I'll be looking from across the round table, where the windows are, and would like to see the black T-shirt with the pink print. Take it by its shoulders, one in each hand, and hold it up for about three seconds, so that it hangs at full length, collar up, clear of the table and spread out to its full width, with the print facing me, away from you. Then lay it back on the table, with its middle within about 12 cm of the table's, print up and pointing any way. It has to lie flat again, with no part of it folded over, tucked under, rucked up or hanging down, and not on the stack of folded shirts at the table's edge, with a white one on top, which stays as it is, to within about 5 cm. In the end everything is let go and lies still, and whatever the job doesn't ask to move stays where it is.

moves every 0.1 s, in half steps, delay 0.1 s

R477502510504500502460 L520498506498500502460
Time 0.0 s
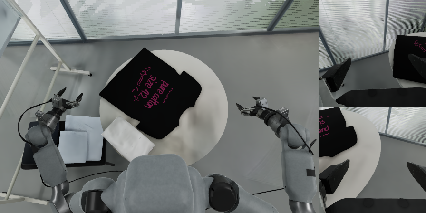C568 R607743355467559574592501540101e628708209 L379745372533526591594496467100e389757226

R452504522507498507460 L537498511496498502460
R411508534511494509460e514482523 L571494516494500503460
R390510547513492509460e523472540 L592494522492500503460e492494501
R376522543507488509460 L604492523492500503460e483486507
R378524543503488506460 L605500519488502505460
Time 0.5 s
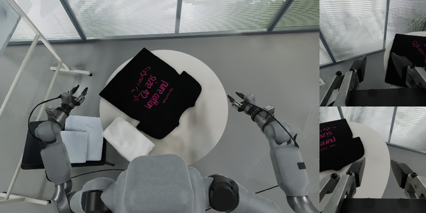C568 R590744364462549578590503543042e631706215 L392745377530532590595496470040e388755227

R378520545502486504466 L605502519486504503468
R378520545500482502480 L601504519484504503482e410404516
R384526546496482498494 L599516513482504502500e417398533
R388530546493482493500 L597520511480504504500
R390534547489478487500 L595526510476502502500
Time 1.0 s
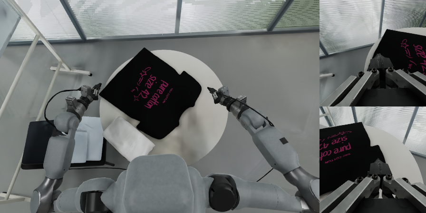C568 R559749376451548572584504554000e636696242 L416747382529545584595491471000e373738233

R393536549485476485500 L595524510476500500500e461424583
R401542548484474479500 L586532506474498500500e472434588
R410548546482474474500 L580538503472496500500
R422546541480474472500 L568542500474492502500
R434546538483474470500 L560544497474488502500
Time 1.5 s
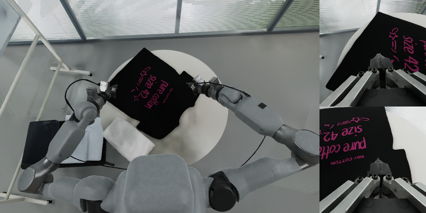C568 R530761388447569548567500574000e626678283 L438757383526566571597483481000e367725255

R449548536487476469500 L547554492474482502500
R457552532489476467500 L537558489474478504500
R472550524493480469500 L527558486477476506500e528506565
R486546519494484473500e422464561 L517550487481476506500e521490560
R497538510498490480500e438464541 L505542486485480509500
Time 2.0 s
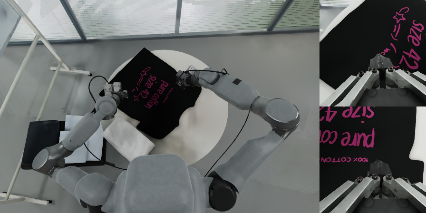C568 R519773393459586531549493587000e607670307 L445772379509581558599485505000e374729272

R501528510502492482500 L505536488487484507500
R503520506501494488500 L505526490492488505500e509484531
R502514502501496492500 L503520494494490503500e500472526
R504510500e481484506 L496508498498496504500
R502506500e486484505 L496504500
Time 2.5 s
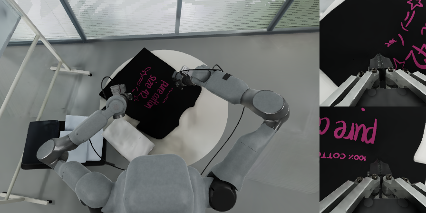C568 R518778394466589530544488589000e599665312 L446778377500585553598490516000e377727279

R504500502
R504500502
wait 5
R500506502 L500506500
R500512500 L500512500
R498512498 L500512500e493480505
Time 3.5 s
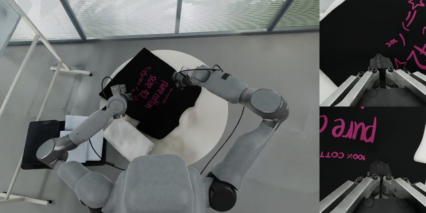C568 R519778395466589530544487589000e597664313 L446778377500585553598490516000e376726279

R498514498e483488507 L498514500e491474507
R498516498e479488508 L494512501
R504512498 L496512500
R502512500 L498512502
R498514500 L498516500e497486506
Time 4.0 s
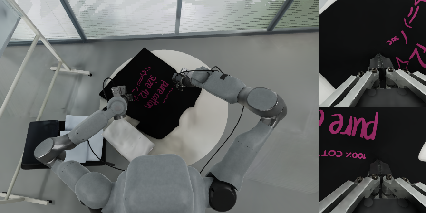C568 R519781395466589530544487589000e595663314 L446781377500585553598490516000e375723280

R498514498 L498514500e495482508
R500500500 L500500500500500500500
R500500500 L500500500
hold
hold
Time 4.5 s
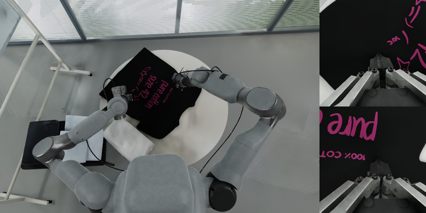C568 R519782395466589530544487589000e594664315 L446782378500584554598490516000e375721280

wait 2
R500506498 L500508500
R498514500 L500516500
R516516497 L517518514498502500500
R537516493498498496500 L532520525496506502500
R560516483495498493500e513488487 L554518531496508500500
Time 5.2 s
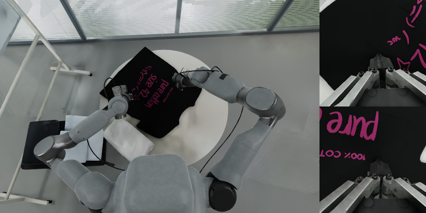C568 R522783396466589530544486589000e595664314 L448783381500584554598490515000e377722283

R570514476495496492500e518484481 L563516532496508498500e536502549
R569516474497498492500 L562516524496510498500e532496545
R563518465495498493500 L561516517498510498500
R564522455495498493500 L565520516498510500500
R562522455495498493500 L563522514496508500500
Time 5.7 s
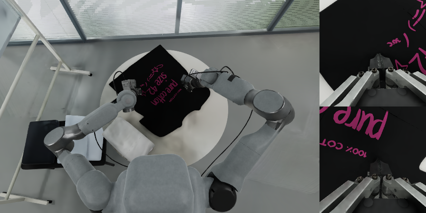C568 R536783392470591529540485590000e600661309 L463783390505583555599489508000e385723294

R561524447493498493500 L564524508496508498500
R564524437491498493500 L568524504496510498500
R562526439491498493500 L566524500494510499500e535496533
R560526435491498493500 L567524494494510499500e535494533
R563526427491498493500 L571524490494510499500
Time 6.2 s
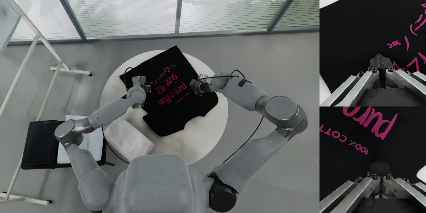C568 R549783384473592528538484591000e608659301 L477782395509583556599488503000e394724302

R559528427491498493500 L567526488494508497500
R555528424490498495500 L566524484496508498500
R557526417490498495500 L570524480496508500500
R555526421488498495500 L568526478494508499500
R551526418488498495500 L568526478494510499500
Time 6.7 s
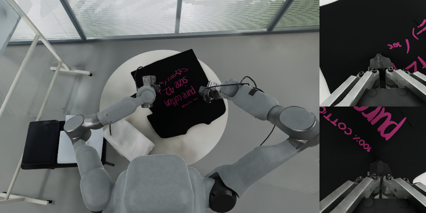C568 R562783373476593526535483592000e616657290 L492782395513582556599486498000e403725308

R554526414489498493500 L572526476494510499500
R552526416488500495500 L569526474494508499500
R545524420488500495500e532510451 L563524469494508499500
R541524423490500495500 L559524469494508499500e533498517
R534522429490500497500 L551526472494506501500e529496515
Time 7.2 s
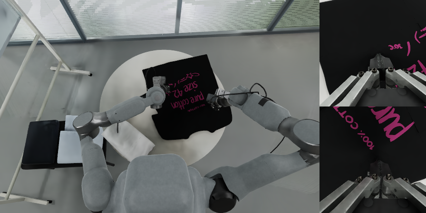C568 R573783361479595525533483593000e622657279 L506782393516582555599485493000e412725312

R528522436490500499500 L542526474494506501500
R523522444490500499500 L534526475494506499500
R518522449490500497500 L528526476494504499500
R516522455490500497500 L524528478494504501500
R514522457492500499500 L522528478494504501500
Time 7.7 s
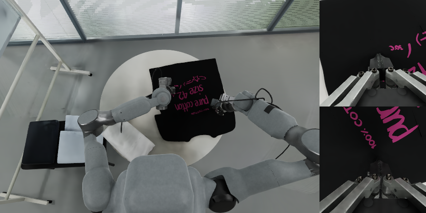C568 R577784355480595523532484594000e626657272 L513783392518582555598485491000e416724314

R514522457492500499500 L522528478496504502500
R514522457492502499500e501496494 L520526478496504502500e509494507
R514522457490500499500e499494494 L520526476494504501500e509492507
R511522461490500497500 L516526477494504501500
R507522466492500497500 L512526479494504501500
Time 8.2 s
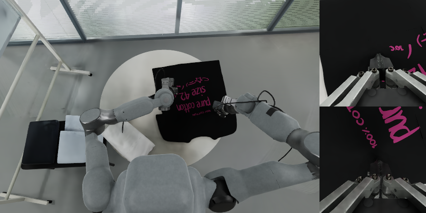C568 R579784352480595522531484594000e626656270 L516783391518581555598485490000e418723315

R507520468492502499500 L508526479494504501500
R505520468492502499500 L508526479494502501500
R505520470492502499500 L506526478494502501500
R500500500500500500500 L500500500500500500500
hold
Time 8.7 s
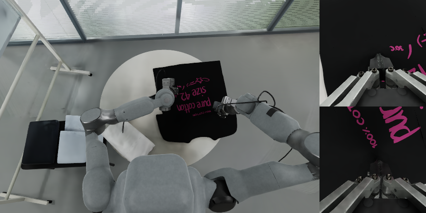C568 R579783351481595523532484594000e626656268 L517782391518581555598485490000e418723315

R500500496 L500502496
L500502496
R500502496 L500502496
R498502496 L500502496
R498502496 L500504498
R498502496
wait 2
R500488498508494503500 L500484498508508499500
R500472498518490504500 L498468496518514498500
R503456494532486505500 L491440489532524499540
R503444488542482506500 L490424481540534500540
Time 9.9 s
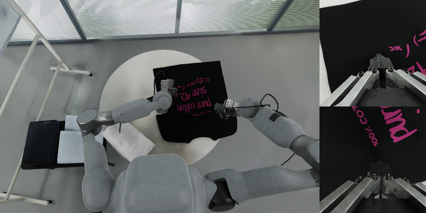C568 R580779351478592533525473593000e627654260 L516777390525574563597486479008e410721312

R509450471540486503540 L481422466540538500540
R519456464536488499540 L474428456540540501540
R524468452532490497540 L467436445540540505540e398478429
R529474446532494497534 L461442436538540507528e401476419
R531480439530498497521 L460448428536540507513
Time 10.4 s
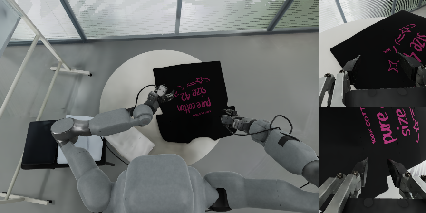C568 R585769342472576559514442580048e622643242 L509760380548550572582504443077e386714297

R534484435529498494511 L454452426538538507500
R538488433527498494500 L451456421537538509500
R542490431529500494500 L449462417537538511500
R546494434529502494500 L449462417537538511500
R544500434529502494500 L449468415537538511500e451468377
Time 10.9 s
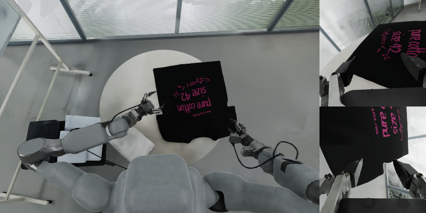C568 R593765325474558577507422562059e619639234 L496750359570532564555533423079e366704271

R548508438531498495500 L451470415539536509500e462474382
R549518440531496495500 L453474416539534509500
R551534450535494495500 L461478416539536509500
R544548460538490497500 L465482419539536507500
R532562475534486497500 L475490438534528505500
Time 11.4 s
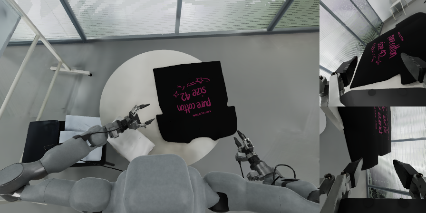C568 R602770312469530590502405533059e628654236 L487743335588517545525565428079e359697247

R525568488530484497500 L484494454528522502500
R516556499522486498500 L495492469522516502500
R512548503516490497500 L497496484516510501500
R512522505510494497500 L501496490508506501500
R508508503
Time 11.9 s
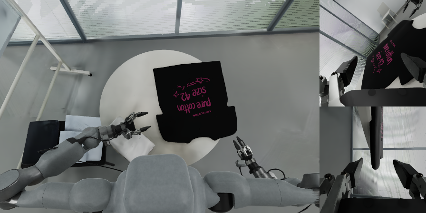C568 R604782311460514590499401515059e636679244 L485742328593512536515576437079e358695242

R510496503
R506496505
R506496505
R506496503
R504496502
R502498502
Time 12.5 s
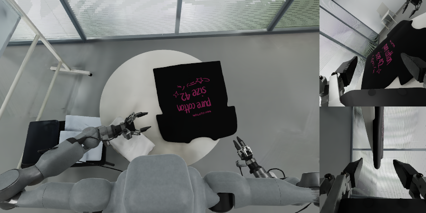C568 R604782311460514590499401515059e637681245 L485742328593512536515576437079e358695242

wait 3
R497500512
R492500523504500500500
R485500539508500501489
R478504550508500501489
R480502548506500501483
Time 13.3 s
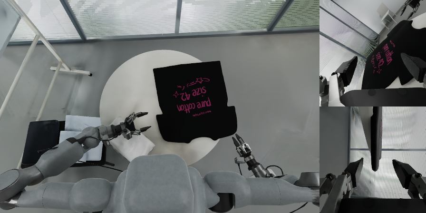C568 R602782318460510591498401511051e637683246 L485742328593512536515576437079e358695242

R482500541506500501488
R485500529504500500484
R488502521502500502489
R495502512502500500463
R496502504500500500467
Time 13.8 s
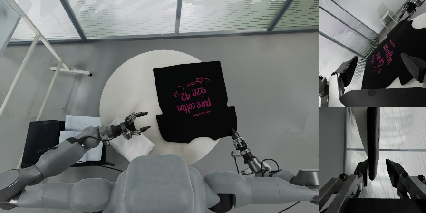C568 R600782324460507591499400507027e637686247 L485742328593512536515576437079e358695242

R498502500500500500479
R498502500500500500492
R498502500500500500492
R498502500500500500492
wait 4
R500492500490500499492
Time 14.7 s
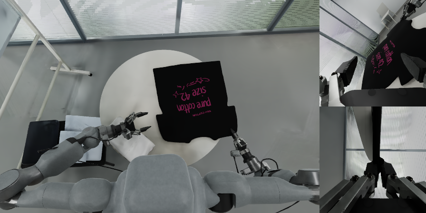C568 R599782325460507591499400507010e637683246 L485742328593512536515576437079e358695242

R500484502482500498492
R499460508474500498492
R495450514464500497492
R492432523462500497492
R487422531464500497492
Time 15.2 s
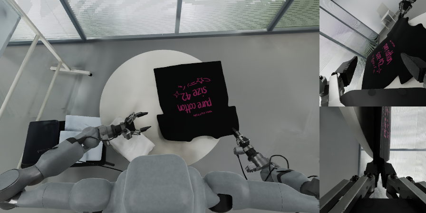C568 R600776326461535585496407536010e631663236 L485742328593512536515576437079e358695242

R485414539468498497492
R482412545468498497492
R484410549474496496492
R482410549480496496492
R486426543486496497492
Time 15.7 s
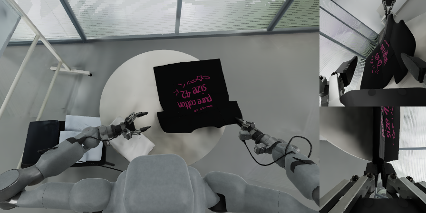C568 R599756337463559572495421561010e619641228 L485742328593512536515576437079e358695242

R489438537492496497492
R494458528
R496468520
R497484510
R500492504
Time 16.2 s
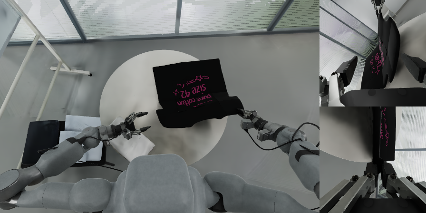C568 R597745343463561569493423564010e614634229 L485742328593512536515576437079e358695243

hold
hold
L520516498499504506500
L539530495499510514500
L551530490498514518506
L551526490496512518506
